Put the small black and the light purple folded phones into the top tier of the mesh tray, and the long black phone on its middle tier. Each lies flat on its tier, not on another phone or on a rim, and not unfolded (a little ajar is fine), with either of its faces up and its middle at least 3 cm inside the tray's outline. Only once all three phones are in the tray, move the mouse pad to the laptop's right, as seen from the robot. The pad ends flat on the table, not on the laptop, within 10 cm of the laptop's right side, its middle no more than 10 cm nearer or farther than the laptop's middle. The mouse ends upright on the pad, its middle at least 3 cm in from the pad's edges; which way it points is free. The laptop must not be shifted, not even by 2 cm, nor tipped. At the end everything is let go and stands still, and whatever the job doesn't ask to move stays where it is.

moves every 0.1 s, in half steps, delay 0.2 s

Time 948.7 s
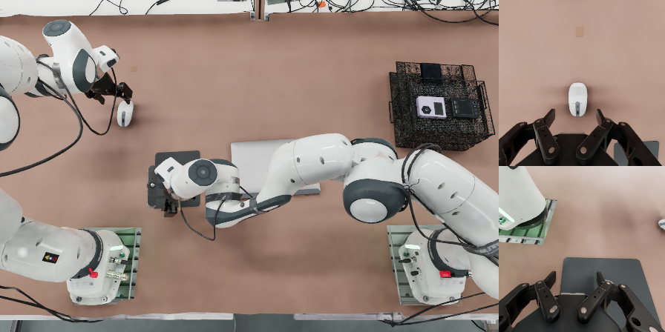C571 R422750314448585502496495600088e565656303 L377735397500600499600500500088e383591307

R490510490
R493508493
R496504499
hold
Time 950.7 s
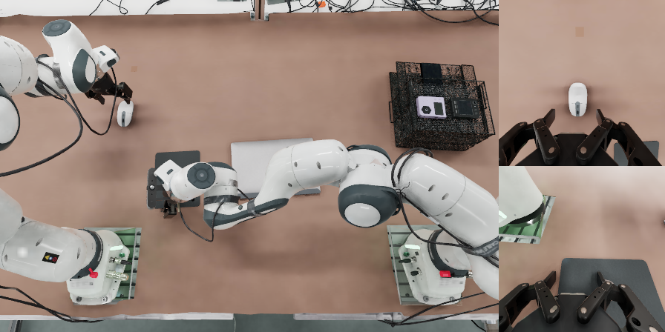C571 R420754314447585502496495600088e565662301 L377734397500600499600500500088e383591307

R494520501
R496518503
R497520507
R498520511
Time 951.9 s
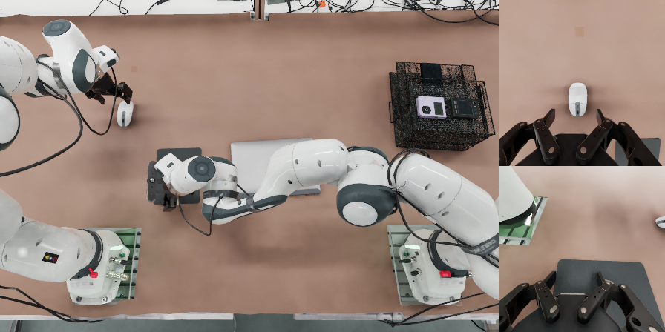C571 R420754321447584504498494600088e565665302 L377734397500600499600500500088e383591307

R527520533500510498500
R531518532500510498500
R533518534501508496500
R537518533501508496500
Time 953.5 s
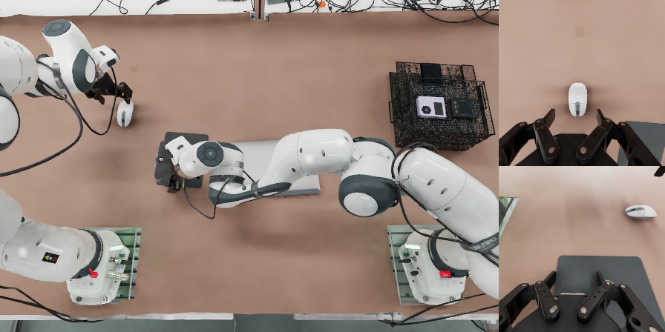C571 R425754338446584511511495599088e567663307 L377734397500600499600500500088e383591307

R533520532499510494500
R537514533501508494500
R539514533501508494500
R539514533499508494500
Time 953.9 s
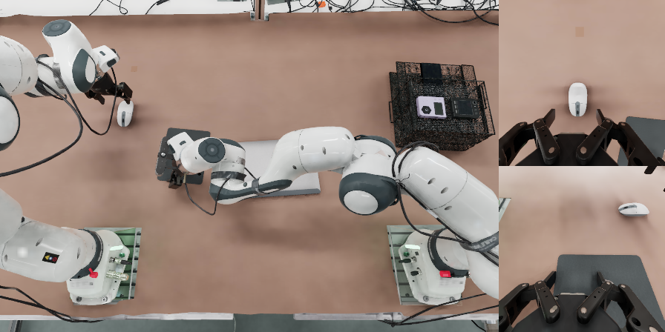C571 R426754342447584513515494599088e568663308 L377734397500600499600500500088e383591307

R539516531499508494500
R539516531499508494500
R539514531499508494500
R539514531499508494500
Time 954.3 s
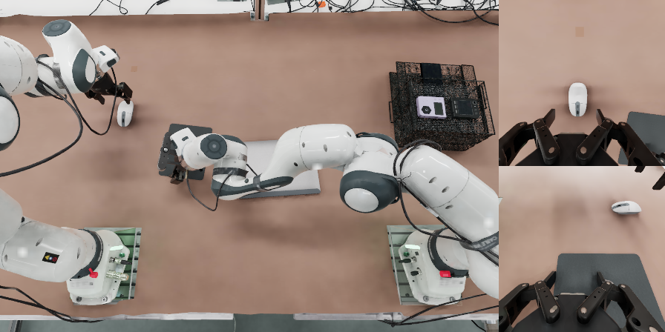C571 R428754346447584515517494598088e569663309 L377734397500600499600500500088e383591307

R539516531497508495500
R539516531497508495500
R535514521497506495500
R534514518497506495500
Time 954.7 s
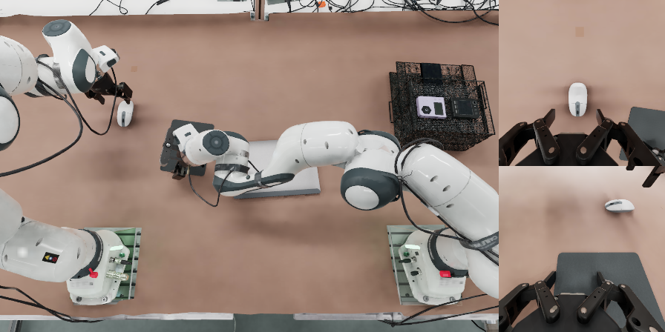C571 R430754350448584516520494598088e569662311 L377734397500600499600500500088e383591307

R534516516497504495500
R532516516497504495500
R533518520497504495500
R535516519497506495500
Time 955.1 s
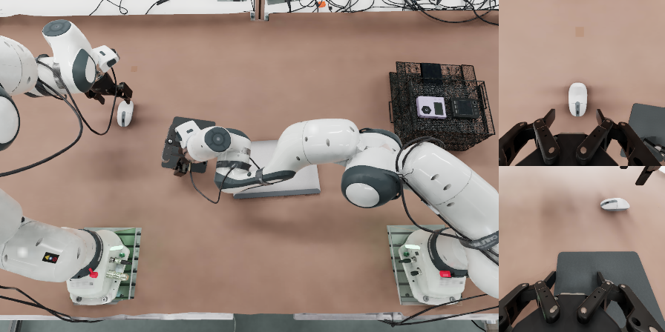C571 R431754353448584517521494598088e570662312 L377734397500600499600500500088e383591307

R537514519497506495500
R533514514497504495500
R530516508497504495500
R527516505497502495500
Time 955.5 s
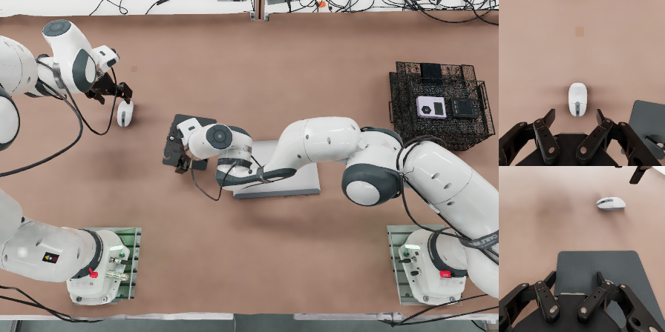C571 R432754355448584517522494597088e570662312 L377734397500600499600500500088e383591307

R527516501497502495500
R500500500500500500500
hold
hold
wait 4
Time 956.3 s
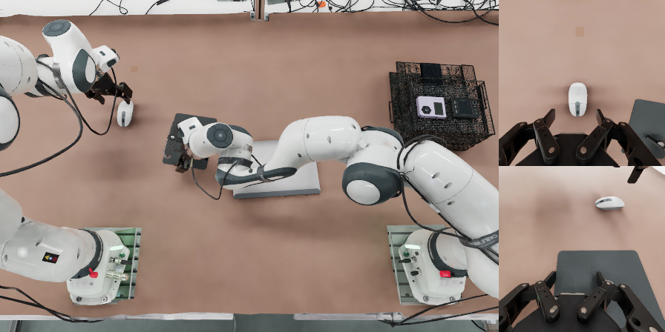C571 R432754356448584517523494597088e571662313 L377735397500600499600500500088e383591307

hold
hold
hold
hold
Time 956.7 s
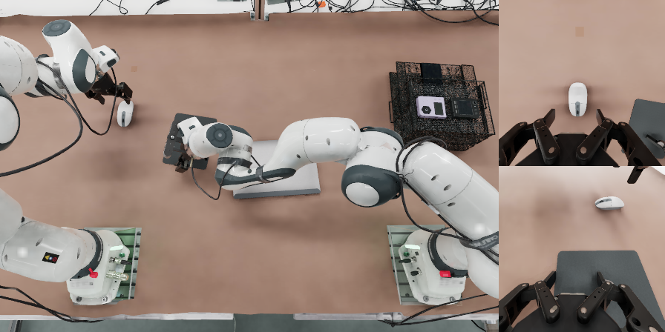C571 R432754356448584518523494597088e570661312 L377735397500600499600500500088e383591307

hold
R502506500
R502514500
R502514502
R505514505
R508514509
R511514514
R516516519
R521516524
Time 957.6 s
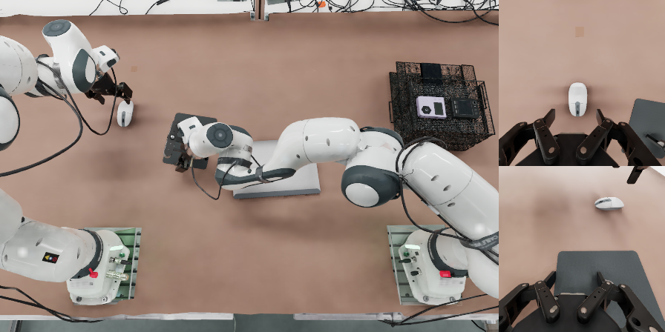C571 R432754356448584518523493597088e570662312 L377734397500600499600500500088e383591307

R526516529
R530516529
R532518526497500496500
R533518524497498495500
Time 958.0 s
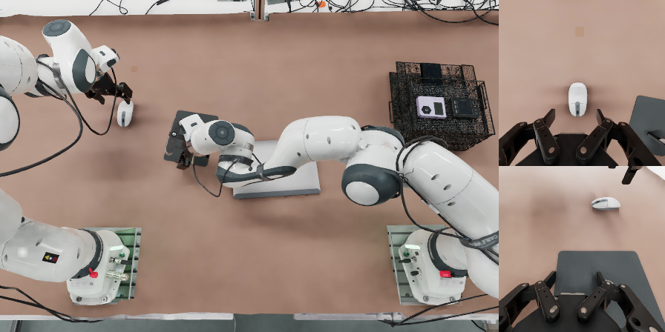C571 R433754360447583519523493597088e571662313 L377734397500600499600500500088e383591307

R535516519495498495500
R537520519495498495500
R538520517494498493500
R536522517494498493500
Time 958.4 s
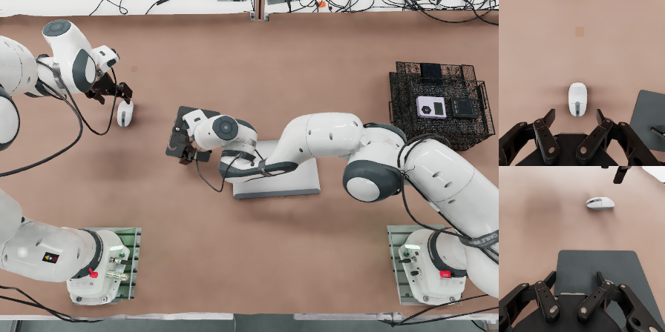C571 R435754364447583519523492597088e572661315 L377734397500600499600500500088e383591307

R534526518494496493500
R534526518494496493500
R534528518494496493500
R537524519494498493500
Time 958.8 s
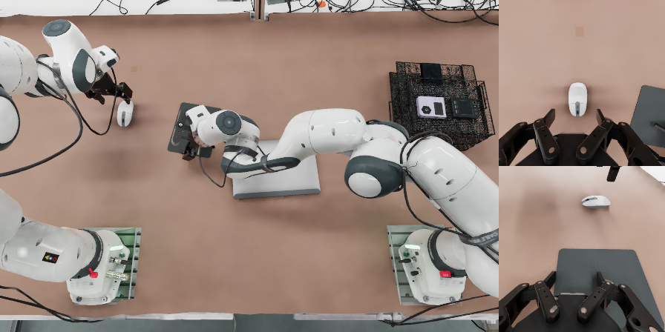C571 R438754368448583519523492597088e573661317 L377734397500600499600500500088e383591307

R537524519493498495500
R537524519493498495500
R537522519493498495500
R537520519495498495500
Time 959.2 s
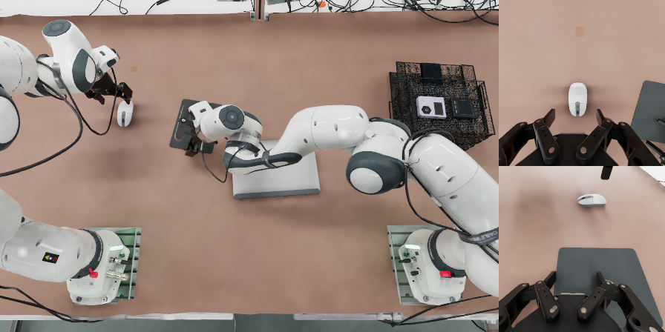C571 R440754372448583519522492597088e575661319 L377734397500600499600500500088e383591307

R534524518495498495500
R532526518495498495500
R532526518495498495500
R533528520493498495500
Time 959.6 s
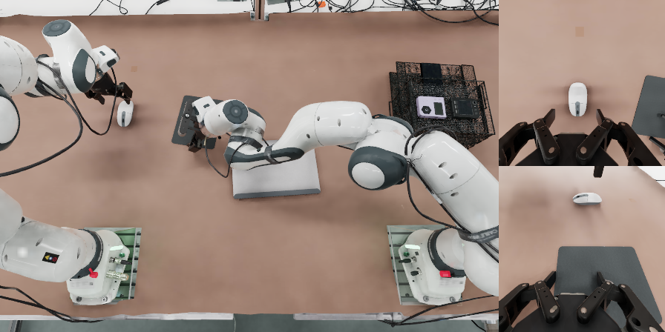C571 R442754376448583519522492597088e576661321 L377734397500600499600500500088e383591307

R533528520493498495500
R533528520493496495500
R531528520493496495500
R531528520493496495500
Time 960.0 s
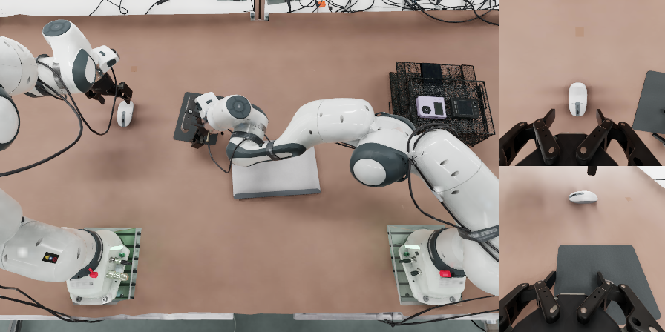C571 R445754380448583519522492597088e578661322 L377734397500600499600500500088e383591307

R531526520493496497500
R529524521493496497500
R529526521493496497500
R528524519493496497500
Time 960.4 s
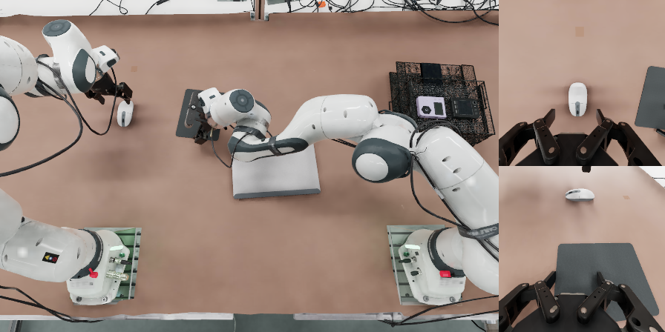C571 R448754384449584518520492598088e579661324 L377734397500600499600500500088e383591307

R523524512493498497500
R523522512493498497500
R518526511494498499500
R517526511494496499500
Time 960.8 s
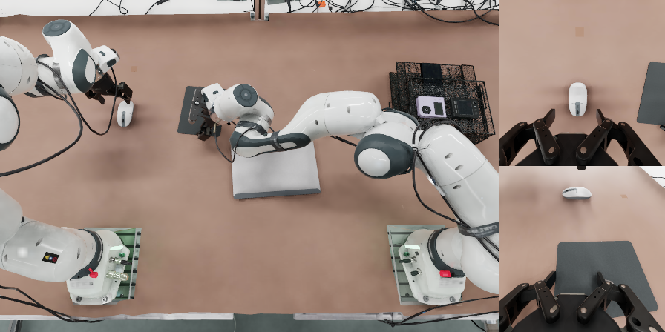C571 R450754387449584517520492598088e581661326 L377734397500600499600500500088e383591307

R517528515494496499500
R518530517496496499500
R519530521495498497500
R516530517
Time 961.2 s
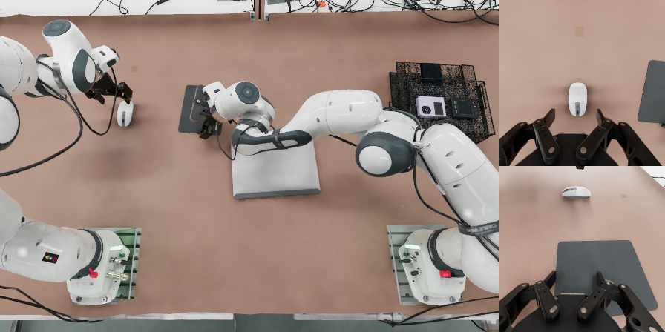C571 R451754388448584516518492598088e582661326 L377734397500600499600500500088e383591307

R513532514
R512530510
R512530508
R500500500500500500500
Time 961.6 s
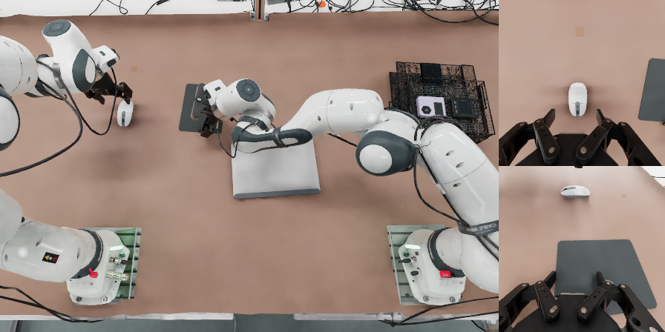C571 R451754389449584516517492598088e582662327 L377734397500600499600500500088e383591307

hold
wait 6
R508482498
R514464499
R532440498498508498500 L519500502
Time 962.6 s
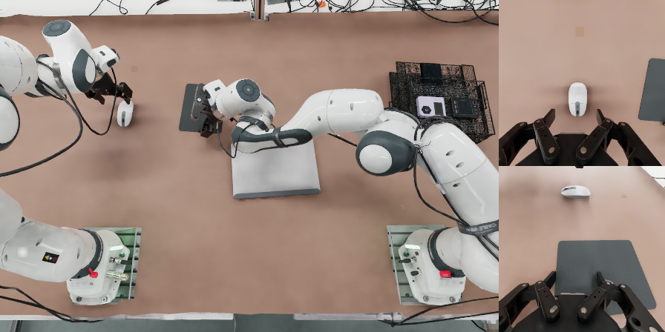C571 R451754389449584516516491598088e582661327 L377734397500600499600500500088e383591307

R551418498497514495500 L535500503
R554420495497516495500 L540500504
R575424495498520490500 L557500507
R593434495498524488500 L567500509502498500500
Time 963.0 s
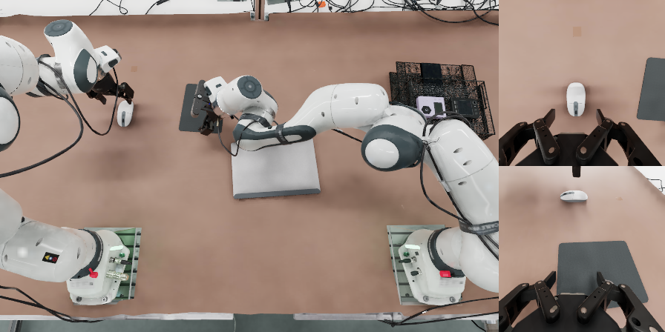C571 R453746389449584517520493598088e585653328 L380735397501600499600499498088e383591307

R606440497497528486500 L578502511
R587454499498522490500 L560502512
R594460501498522490500 L567502517502498500500
R600464502496524491500 L573502520
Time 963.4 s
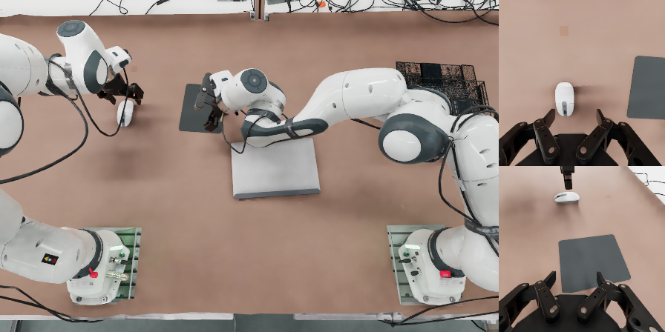C571 R463739388455587520530494595088e589639328 L390735396501600499600499497088e385591307

R611466504496528491500 L588504523502498500500
R591468506496524493500 L572506522
R595468505496526493500 L576510521500498500500
R599470504496528493500 L580514522
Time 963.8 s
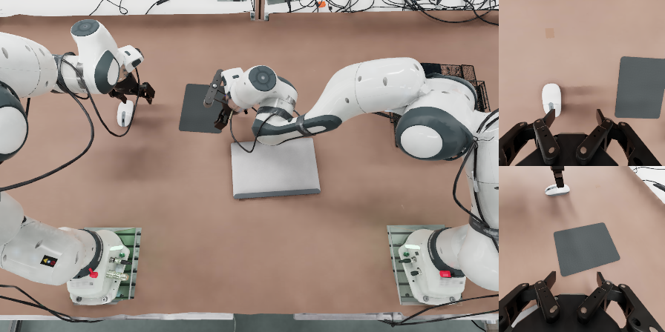C571 R475736388462590522539494592088e593628327 L400733397502600500600498495088e388592306

R609472506494530493500 L591518524498498498500
R589474506497524495500 L574522522
R593472506495526495500 L576528523
R597472505495528495500 L580532524496498501500
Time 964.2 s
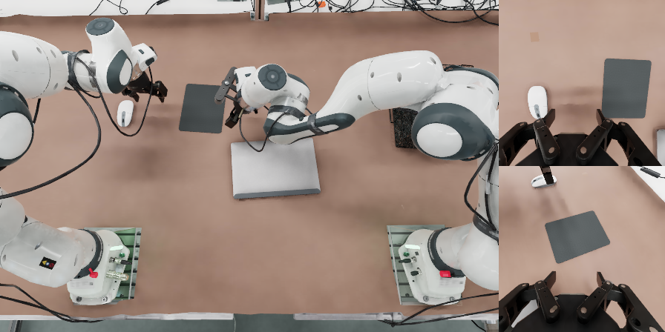C571 R486735389468592524548494587088e597621324 L412732398504600501600496493088e391592306

R607474505493532493500 L593534524
R589474504495526495500 L576532523
R593472506493528495500 L576542523
R597472505491532496500 L576552523496498501500
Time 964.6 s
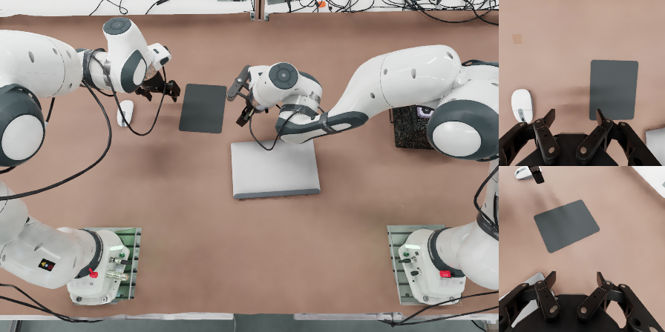C571 R498735389474593525556494582088e601614322 L423734399505600501600495492088e394594309

R609472504491534496500 L584560524
R587472505493528497500 L568554521
R591470504493530495500 L557562521
R595470503491532496500 L545568521498496500500
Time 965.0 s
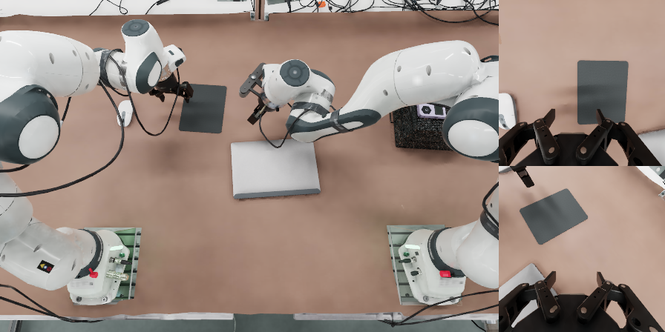C571 R510734390479595524565495576088e605609320 L433738400505600500599495490088e398598312

R605468503489534496500 L543576522
R584470503491528498500 L535566521
R589468504491530498500 L527564521
R592470502491532498500 L520560520
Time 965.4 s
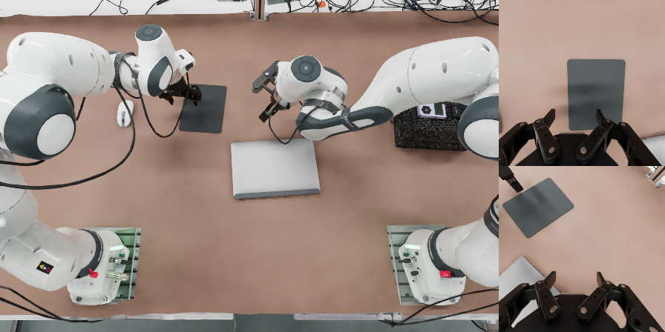C571 R521733390485596523572495569088e608605318 L438744400506600499599494490088e401601316

R602470502491536498500 L516558519
R582470504494528499500 L514550518
R586468503494530499500 L514540518
R590468502492532500500 L514532518
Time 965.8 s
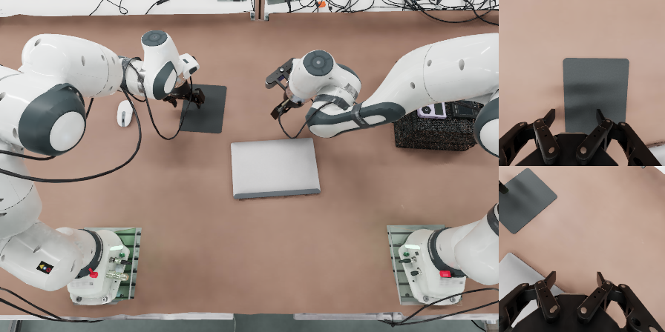C571 R533733390490597520580495560088e613601316 L438749401506600499599494490088e403604318

R603468504490536500500 L513526516
R582470504492528502500 L513524516
R584468503492530502500 L513526514
R588470500492530502500 L513524512
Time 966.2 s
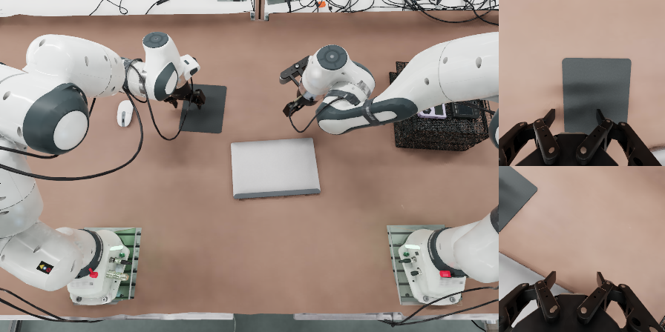C571 R545732390494598517586496551088e616598314 L439750401506600499599494490088e403606320

R598468500490534500500 L508520509
R578468502494526501500 L506512507
R580468504494528501500 L499502504
R584468503492530502500 L496494503
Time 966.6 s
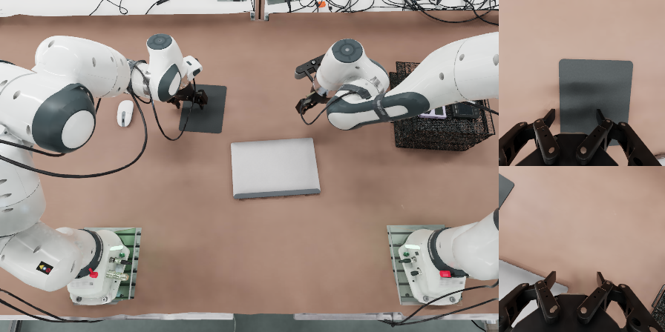C571 R557731391498599513591497541088e620595312 L441753402505600499600494492088e405608321

R596468503490532502500 L494492499
R577468505493526504500 L493492497
R580468504495526503500 L495494495
R584468501493528504500 L497494495
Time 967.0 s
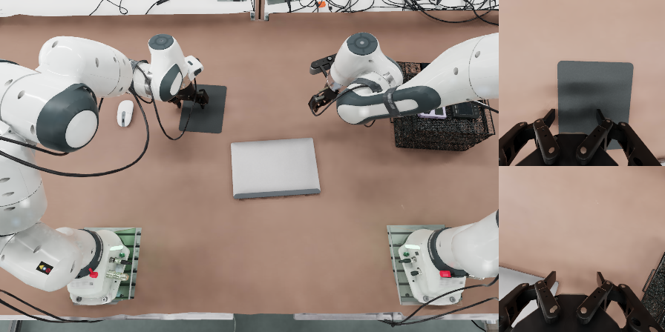C571 R569731391500600509595497530088e623593310 L441754403505600500600495492088e405609322

R590468502491530504500 L497494495
R572468504495524503500 L499494494
R564468505495522505500 L497494495
R553470501495520505500 L497494495
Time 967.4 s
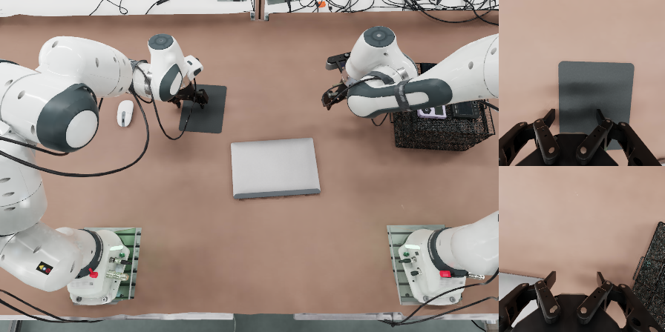C571 R580730391502600505598497519088e626592308 L440754403505600500600495492088e405609322

R549472500495518505500 L496494493
R546472503497516505500 L496496493
R539472502497514507500 L496498493
R533470503499514506500 L497500495
